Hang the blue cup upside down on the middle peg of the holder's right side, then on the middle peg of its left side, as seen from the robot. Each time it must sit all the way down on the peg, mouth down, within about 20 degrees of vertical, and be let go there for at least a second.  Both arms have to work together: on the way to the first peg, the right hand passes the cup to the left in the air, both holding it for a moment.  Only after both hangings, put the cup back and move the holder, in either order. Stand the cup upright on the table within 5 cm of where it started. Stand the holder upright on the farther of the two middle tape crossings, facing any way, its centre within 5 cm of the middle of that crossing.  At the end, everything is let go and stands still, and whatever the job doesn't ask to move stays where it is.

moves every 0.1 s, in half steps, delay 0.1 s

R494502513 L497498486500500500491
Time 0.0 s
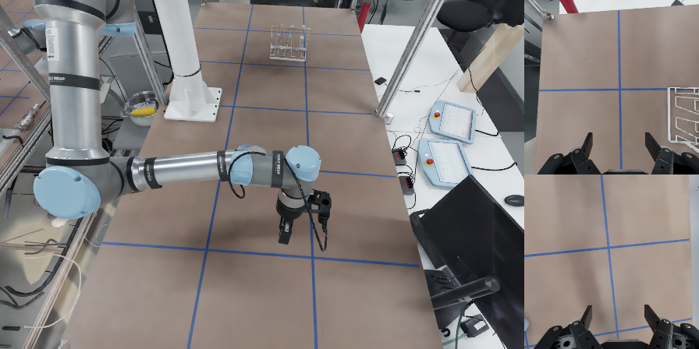C555 R515695334493600493483492402088 L558693734509599506491507401088

R491504525 L493494474499500502491
R477508563501498498500 L482486435498500503491
R466512596 L474480399
R451516639504496498500 L461472355497500505500
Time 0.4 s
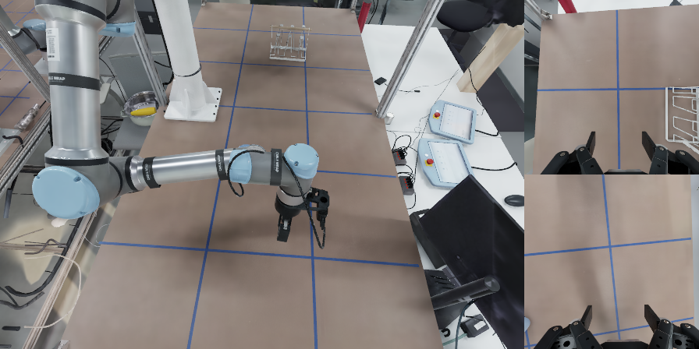C555 R513696338493600493483492402088 L557692729508600506491506401078

R438520671505496496500 L451464321496500507500
R429524694505494496500 L444460298495500508500
R424524709506494494500 L440458283495500508500
R419526716506494494500 L438456275495500508500
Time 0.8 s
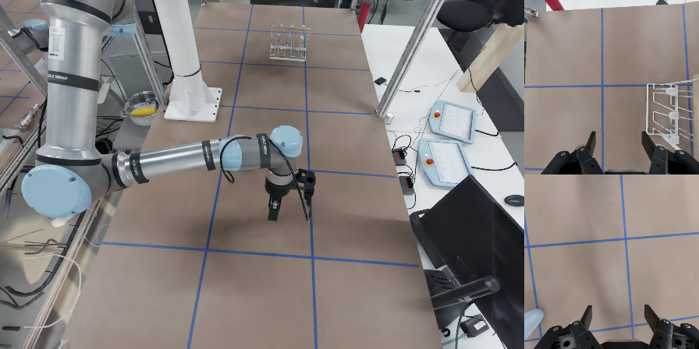C555 R507698356495600495485494401088 L552689711506600504491505401078

R418524718506494494500 L437454272495500508500
R417524719505494496500 L440456286493500507500
R416524721505494496500 L445458301493500507500
R418524722505494496500 L455468342494500506500
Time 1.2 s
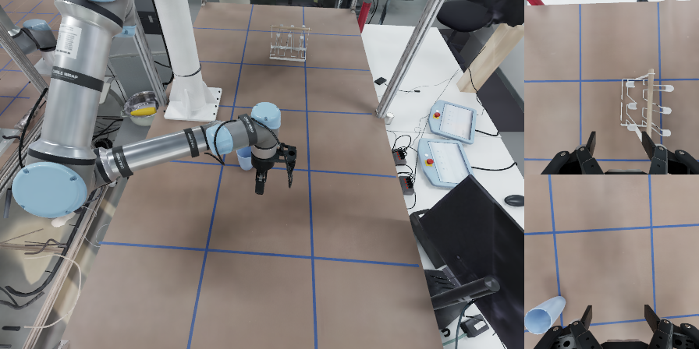C555 R497702382497600497487496401088 L545684684502600502491502400078

R418526722506494494500 L466474377
R423532721506496494500 L477484420
R431540721505496496500 L486490451
R446550704505496496500 L493494474
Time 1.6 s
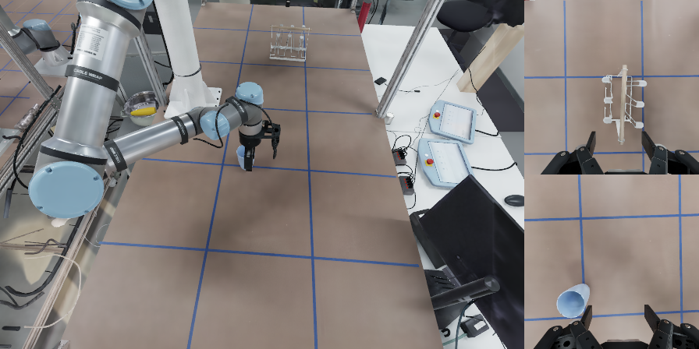C555 R488705408499600498490498401088 L540680668500600500491500400078

R462558689 L497496486
R477552651 L500498493
R487546615
R494532574
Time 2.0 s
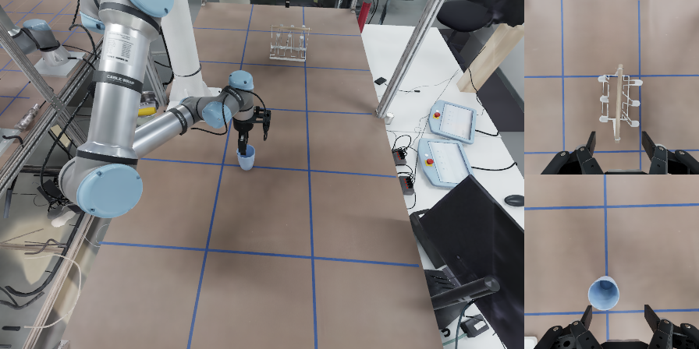C555 R483712431500600500491500400088 L540680666500600500491500400078

R497522543
R500512523
R500506512
R501504506
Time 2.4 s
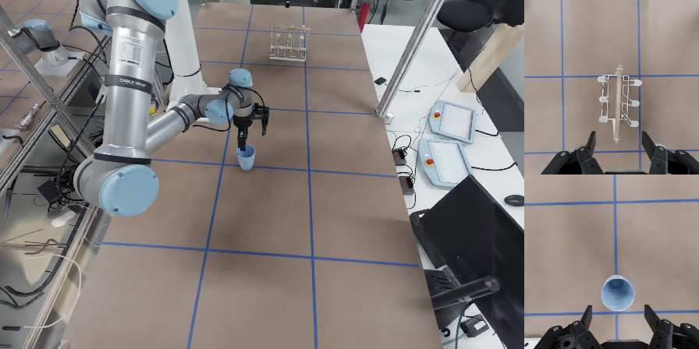C555 R482715437500600500491500400088 L540680666500600500491500400078

hold
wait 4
R502512497
R503524495
R505550492
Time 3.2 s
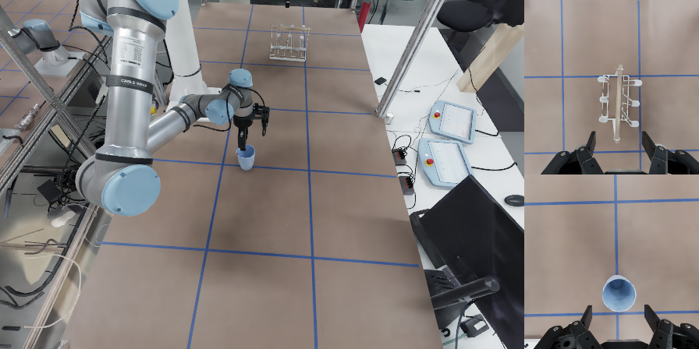C555 R482716438500600500491500400088 L540680666500600500491500400078

R506570490
R505582492
R504584493
R502572497
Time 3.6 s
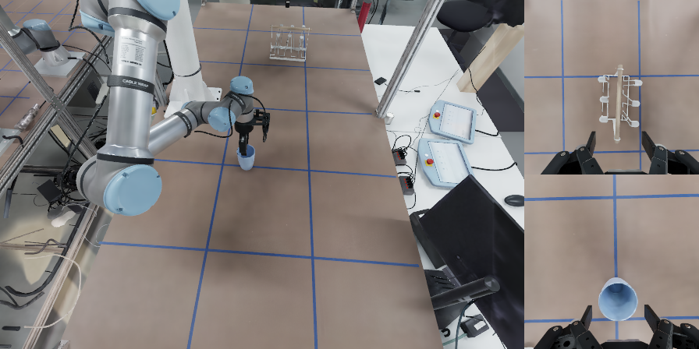C555 R483723437500600500491500400088 L540680666500600500491500400078

R501558498
R500538500
R500522500
R502512501
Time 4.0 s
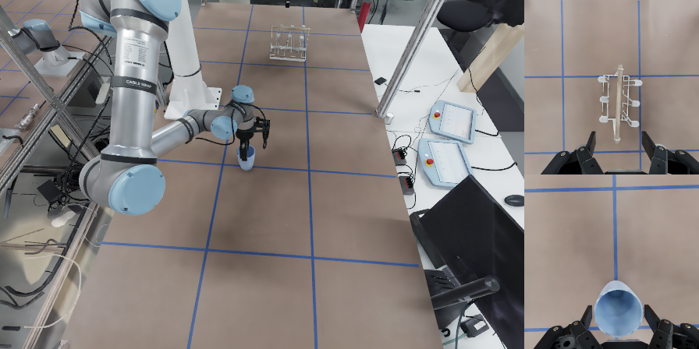C555 R483730436500600500491500400088 L540680666500600500491500400078

R502506501
hold
hold
hold
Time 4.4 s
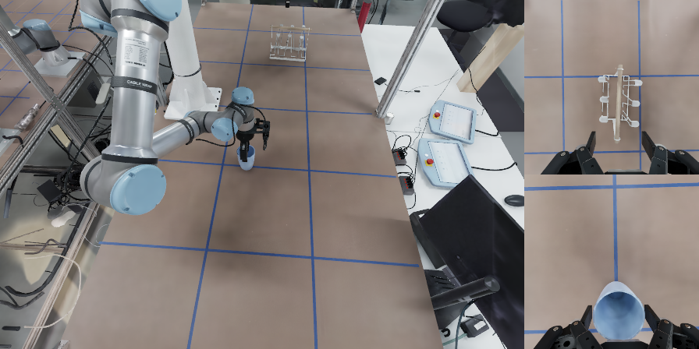C555 R483732436500600500491500400088 L540680666500600500491500400078

hold
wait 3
R500498500500500500460 L499498487497500501500
R500498500500500500460 L498494473492500502500
R500498500500500500460 L497486432479500503500
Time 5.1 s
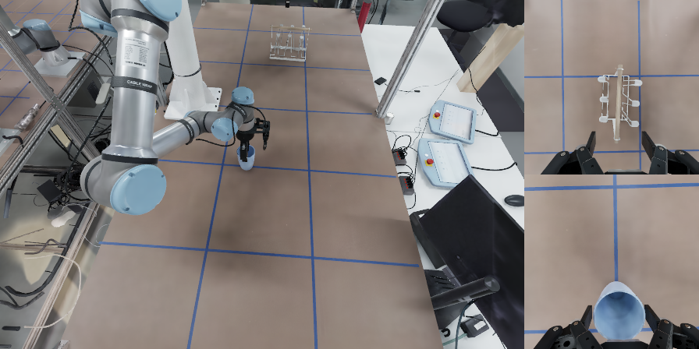C555 R483732436500600500491500400088 L540680666500600499491499400078

L496478394467500503500
R498484499500500500460 L494470348450500504500
R498470499500500500460 L491462310437500506500
R502430504503500499460 L489456283428500507500
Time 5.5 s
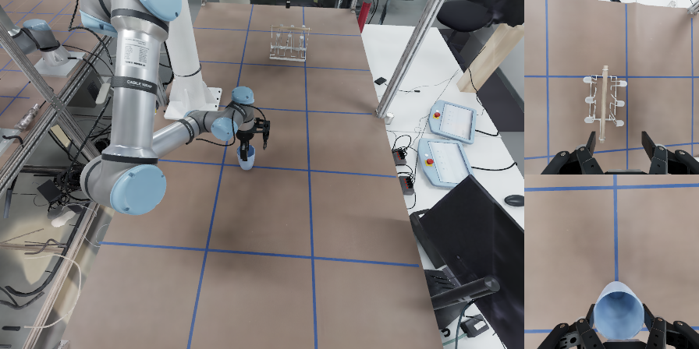C555 R483731437500600500491500400078 L539677654499599487491487401078

R505394510506500499490 L487450268420502507500
R524372541522500499490 L485448260416502509500
R539360569534500498490 L483446263416502509500
R535390564533500497490 L482458317435502509500
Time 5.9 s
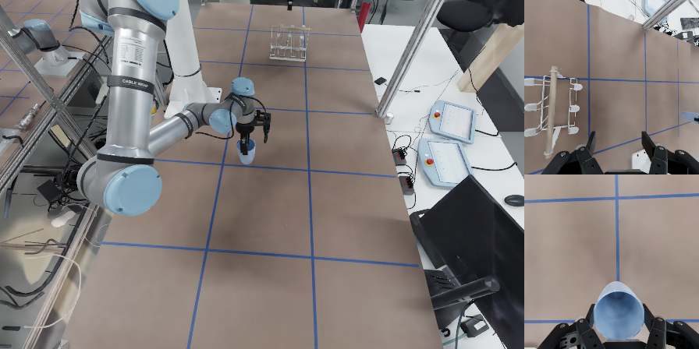C555 R484720438500600503491504400078 L539672627498590456492456410078

R555396598551500494490 L481458311433502510500
R568398625567500495490 L481456300428502509500
R585394654585500492490 L482452284421502510500
R595388672597500492490 L483448270416502509500
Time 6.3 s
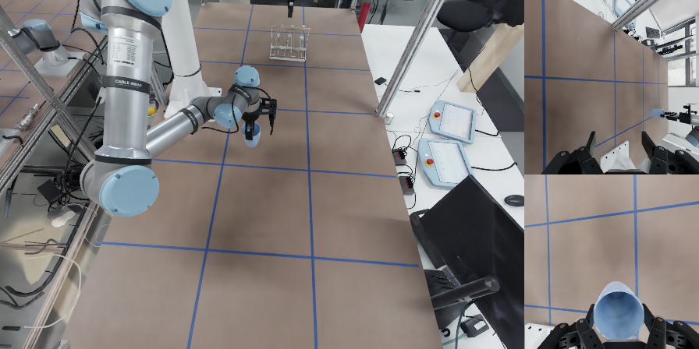C555 R491707450502597524491524403078 L538667603495574433493433426078

R602384681605498490490 L482442257412502509500
R602380684610498491490 L482440253411502510500
R602378681610498491490 L482442272418502510500
R600378680612498490490 L484446292425502510500
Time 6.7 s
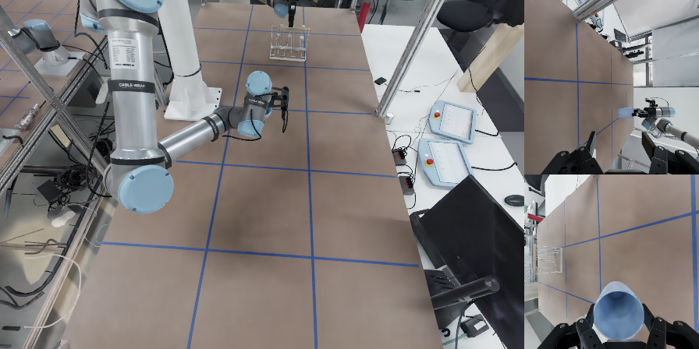C555 R503693472507578562493562422078 L537661575493547412495412453078

R600376683614498491490 L486458338444502507500
R603372687616498492490 L488468375456502506500
R603370689616498492490 L493480420472502504500
R601370690614496491490 L495488452485500502500
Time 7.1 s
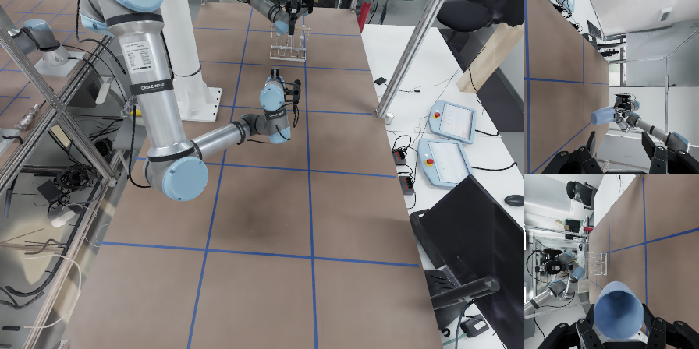C555 R516679494510543590497590457078 L535655554491523403498403477078

R591382672601496492490 L497494475492500502500
R581392654589496494490 L499498487
R562416619569498496490 L499500494
R547436591552498497490
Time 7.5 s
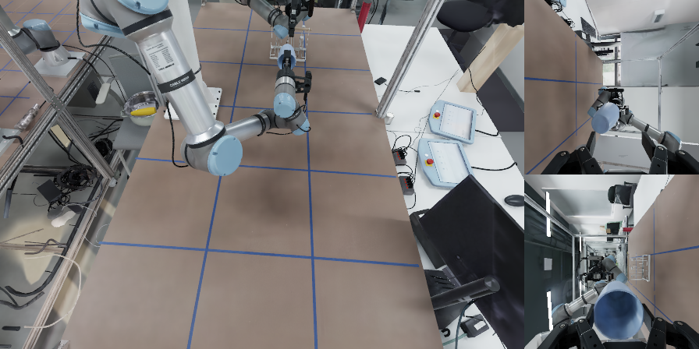C555 R528665515510501600501600499078 L535654550491518402498402482078

R530460558533498500490
R517478534519500500490
R507490519512500500490
R504496509
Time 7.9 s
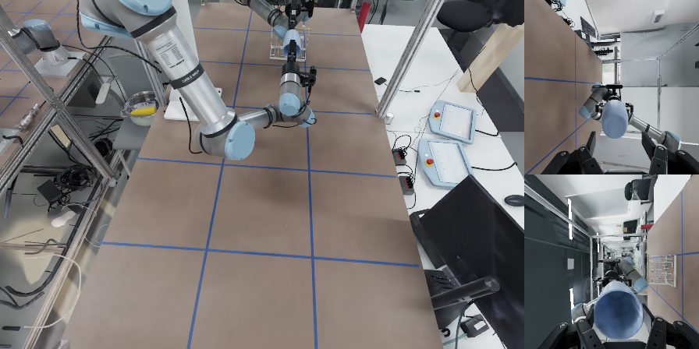C555 R533659523509484598502599515078 L535654549491517402499402483078

R500498504
hold
hold
hold
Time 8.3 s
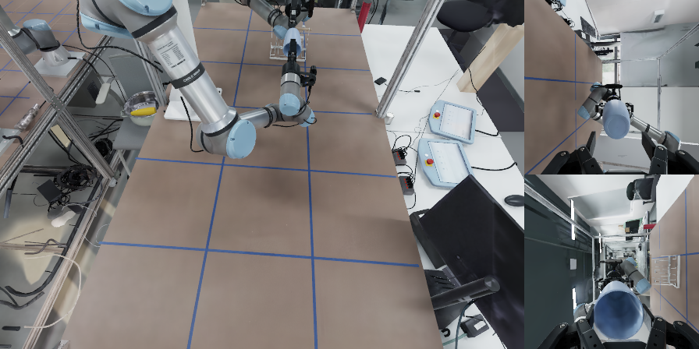C555 R533658524509482598502598518078 L535654549491517402499402483078

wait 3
L501504487
L502506471
L502510452
L501512434
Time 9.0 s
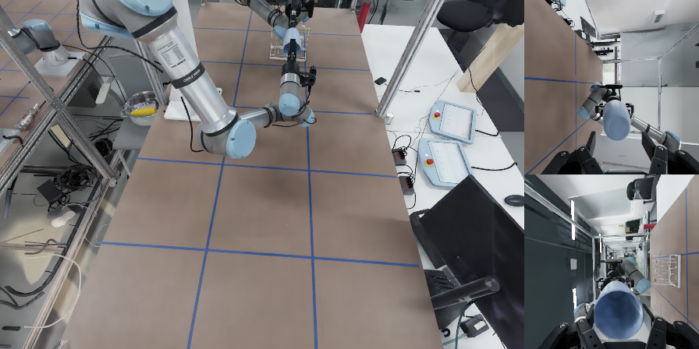C555 R533658524509482598502598518078 L535654548491518402499402482078

L498514428
L496514427
L496512439
L496508450
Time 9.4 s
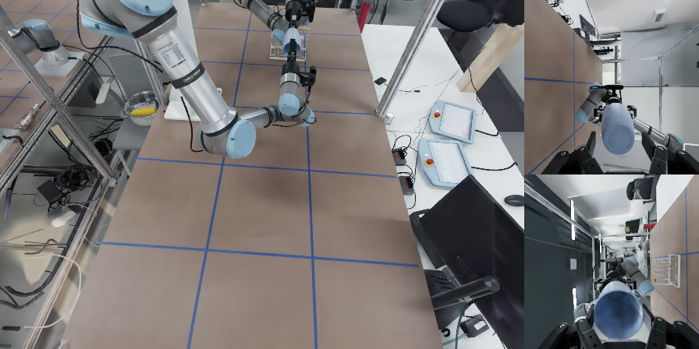C555 R533658524509482598501598518078 L535656540491518402499402482078

L497506467
L497504479
L499502487498500499460
L498500492498500499460
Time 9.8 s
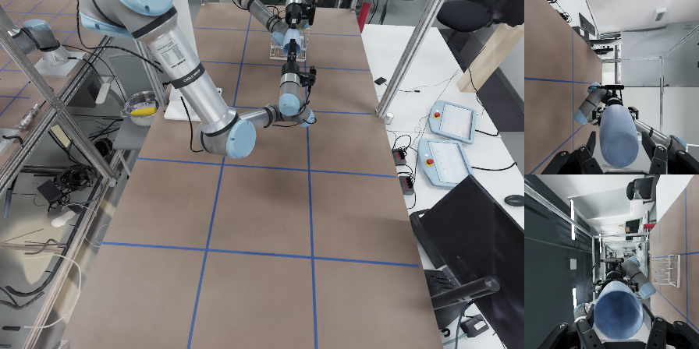C555 R533658524509482598501598518078 L534657536491518402499402482078

L499500494498500499460
L500500496
L499500497500500500460
L499500497500500500460
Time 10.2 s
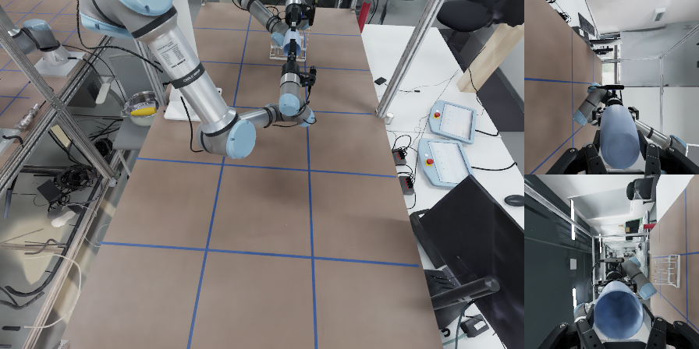C555 R533658524509482598502598518078 L534657535491517402498401483063

L498500499500500500460
hold
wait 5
R501500503500500500514
R499500502500500500510
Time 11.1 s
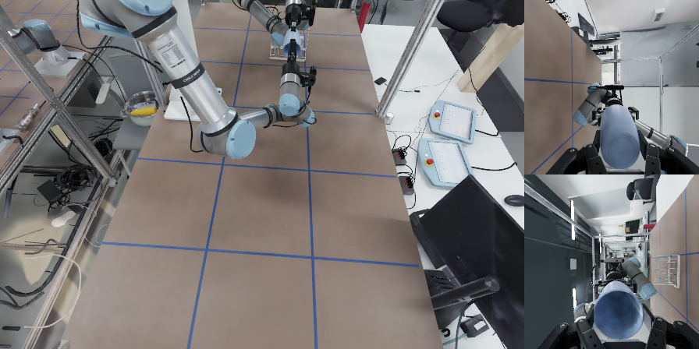C555 R533658524509482598502598518078 L534657535491517402498401483063

R500500500500500500510 L500496512
R500500500500500500510 L501494524
R500500500500500500510 L505490564502498501490
L510488601503496502490
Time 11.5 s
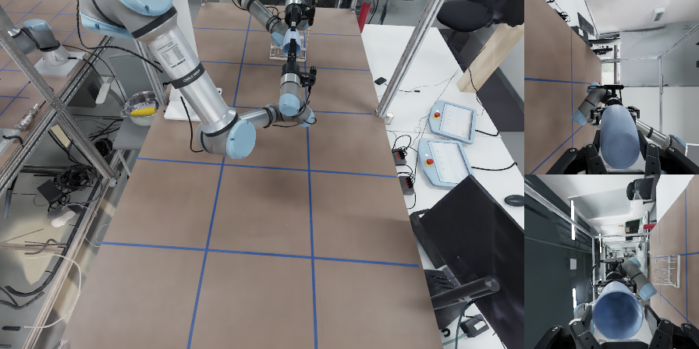C555 R533658524509482598502598518088 L534657536491517402498401483063

L517498643516484512490
L521512671527472521490
L523530686541456533490
L523542694552446542490
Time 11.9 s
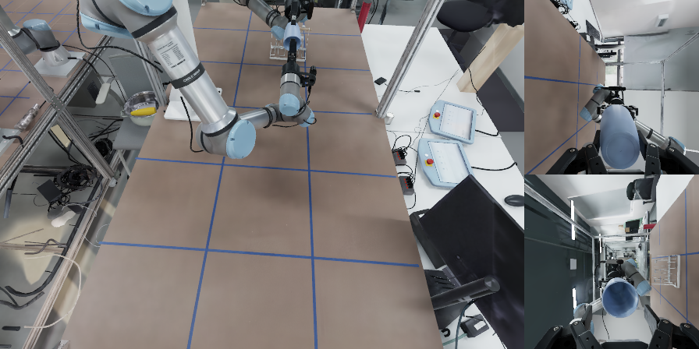C555 R533658524509482598502598518087 L536657550496522402503402478063

L521550692559438546490
L521554690563434551490
L518554686564432552490
L518554683564430552490
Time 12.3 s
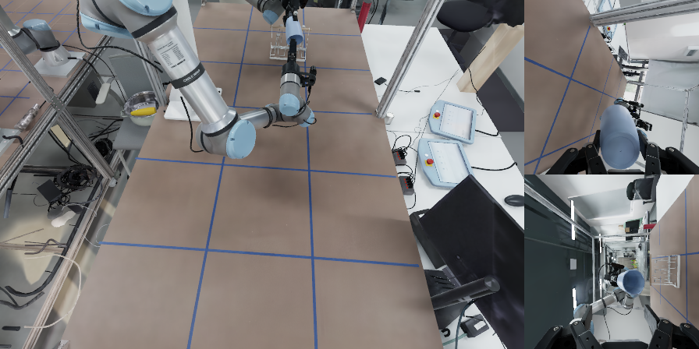C555 R533658524509482598502598518087 L539663573512544411528413460063

L516554682564430552490
L514552681564428552490
L514552681566428553490
L512552682566428553490
